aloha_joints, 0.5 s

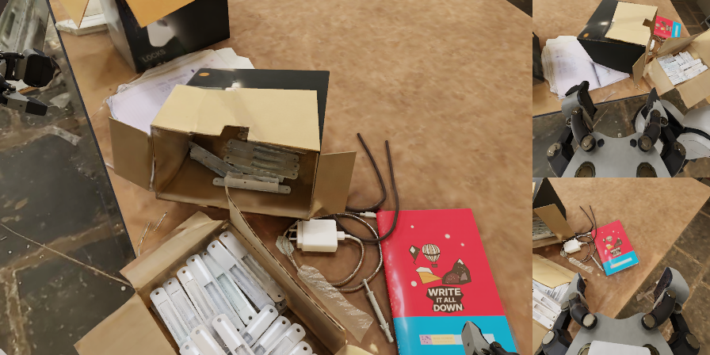R joints -78 -50 111 -126 -38 -4 78, 458 -338 260, 79 22 -57, 29 -96 2, 121. L joints 102 -47 -133 -113 1 -38 -72, 373 381 254, 64 -58 -50, -59 -79 16, 91. Camera 196 -203 714, 46 37 -81, 63 -78 0
[1.787, -0.818, -2.327, -1.975, 0.015, -0.656, -1.250, 0.75, -1.357, -0.880, 1.930, -2.202, -0.655, -0.071, 1.358, 1.00]

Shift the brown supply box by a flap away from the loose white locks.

[1.592, -0.374, -1.846, -1.818, -0.219, -0.587, -1.168, 0.75, -1.357, -0.880, 1.930, -2.202, -0.655, -0.071, 1.358, 1.00]
